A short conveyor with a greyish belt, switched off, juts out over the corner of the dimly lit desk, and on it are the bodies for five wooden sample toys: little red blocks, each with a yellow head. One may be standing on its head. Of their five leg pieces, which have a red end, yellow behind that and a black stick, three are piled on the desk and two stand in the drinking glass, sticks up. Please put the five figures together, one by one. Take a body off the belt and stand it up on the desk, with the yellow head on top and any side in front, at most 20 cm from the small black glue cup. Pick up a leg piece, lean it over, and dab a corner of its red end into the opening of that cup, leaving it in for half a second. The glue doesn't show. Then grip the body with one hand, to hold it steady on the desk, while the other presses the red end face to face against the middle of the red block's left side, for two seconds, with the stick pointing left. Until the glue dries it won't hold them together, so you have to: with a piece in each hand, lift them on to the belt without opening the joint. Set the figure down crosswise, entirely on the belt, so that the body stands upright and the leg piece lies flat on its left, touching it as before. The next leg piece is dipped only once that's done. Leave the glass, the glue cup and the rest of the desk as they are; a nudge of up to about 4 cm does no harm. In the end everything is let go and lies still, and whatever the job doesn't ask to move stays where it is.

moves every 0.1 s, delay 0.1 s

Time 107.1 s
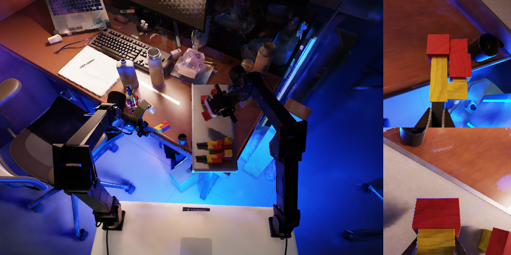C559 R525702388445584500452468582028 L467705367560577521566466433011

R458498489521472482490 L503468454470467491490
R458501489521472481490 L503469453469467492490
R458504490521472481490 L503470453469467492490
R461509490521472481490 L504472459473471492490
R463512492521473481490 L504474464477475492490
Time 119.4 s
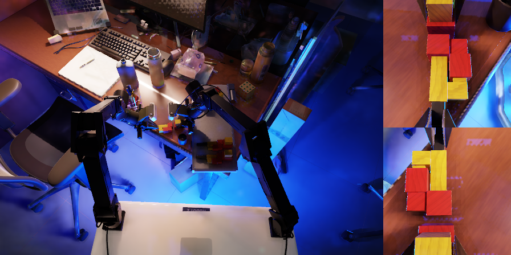C559 R491721385442581494489500599028 L468722382572569507512498401011

R501504501 L509500502
R501504501 L507500502
R501504500 L507500502
R501504500 L506500502
R500504500 L506500501
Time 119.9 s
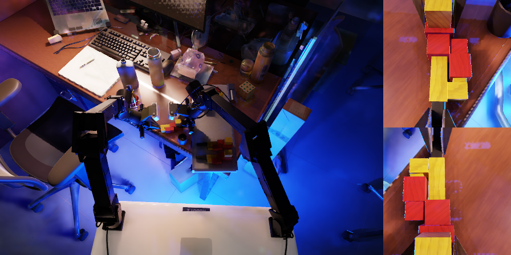C559 R491722385442581494490500599028 L470722382571570507512498401011

R500504500 L506500501
R500503500 L506500501
R500504499 L505500501
R500504499 L505500501
R500503499 L500500500500500500490
R500503499
R500504499
R500504499
R500503499
R500503499
R500504499
R500504499
R500503499
R500504499
R500504499
R500503499
R500504499 L501500500
R500504499 L502500500
R500504499 L502500500
R500503499 L502500500
R500503499 L502500500
R500504499
R500504499
R500504499
R500503500 L502500500
R500503500
R500504499 L502500500
R500504499
R500504499 L502500500
R500503499
R500503499 L502500501
R500504499
R500503499 L502499500
R500501499 L502498500
R500499499 L502498500
R500498499 L502498500
R500498499 L501498500
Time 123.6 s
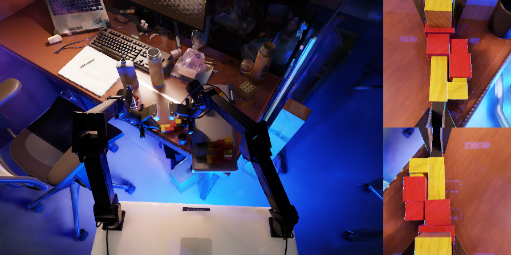C559 R491721385443582495490500600028 L470722382571570508513498401011

R499498499 L501498500
R499498499
R499498498
R499498498
R498498499
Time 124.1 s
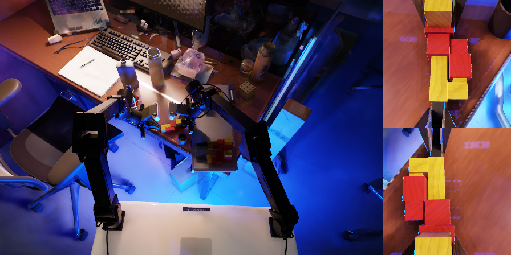C559 R492721385443582495490500600028 L470722383571570508513498401011

R499498499
R499498498
R499499499
R499498499
R499497499 L500498500
R499496499 L500498500
R499496499 L500498500
R498496499
R497496499
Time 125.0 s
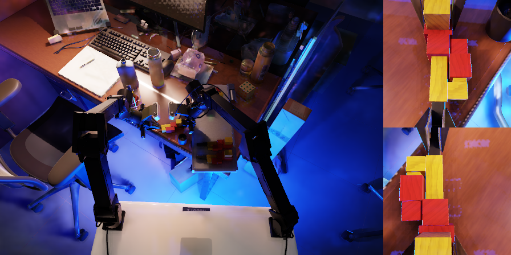C559 R492721385444583495491500600028 L471721382571570507513497401011

R497496499
R497496499
R497496499
R497497498
R497497498
